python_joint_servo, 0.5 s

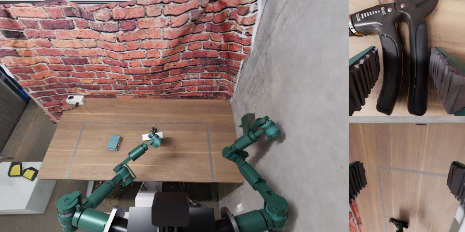R joints -31 92 126 -118 -49 141 33, 480 -415 351, 28 0 -96, -96 -3 -28, 80. L joints 29 102 -49 -34 -11 78 -59, 602 161 34, 38 7 -92, 17 -99 0, 46. Camera -82 -14 1393, 55 1 -84, 1 -100 0
right.servo_j([-0.533, 1.606, 2.207, -2.055, -0.862, 2.464, 0.578])
right.gripper.move(0.080)
left.servo_j([0.505, 1.781, -0.853, -0.595, -0.193, 1.366, -1.030])
left.gripper.move(0.046)

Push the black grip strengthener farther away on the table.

left.servo_j([0.503, 1.780, -0.841, -0.592, -0.203, 1.364, -1.032])
left.gripper.move(0.080)
